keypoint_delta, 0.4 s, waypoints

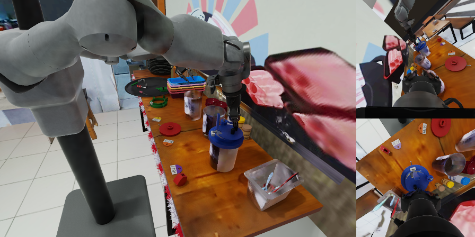R 228 410 569, 25 96 7, 24 -14 96, 0. L 73 349 966, 52 50 -70, -77 62 -14, 27. Camera 590, 0 53 85, 100 1 0

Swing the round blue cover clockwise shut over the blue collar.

R489499492500501499500501499 L500500500504497501497503499
